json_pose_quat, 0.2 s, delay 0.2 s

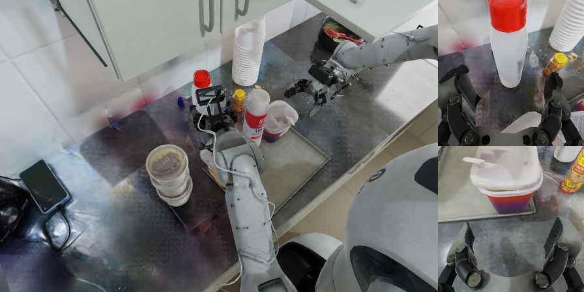R 432 -263 65, 11 92 -37, 99 -12 0, 107. L 563 8 166, 85 -42 -31, -44 -90 0, 96. Camera 169 358 820, 37 -37 -85, -69 -72 1
{"right": {"position": [0.432, -0.263, 0.065], "rotation": [0.370, -0.619, -0.552, -0.419], "gripper": 0.107}, "left": {"position": [0.563, 0.008, 0.166], "rotation": [0.134, 0.789, -0.182, 0.571], "gripper": 0.096}}

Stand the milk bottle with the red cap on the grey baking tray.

{"right": {"gripper": 0.108}, "left": {"position": [0.599, -0.009, 0.152], "rotation": [0.134, 0.788, -0.183, 0.572]}}
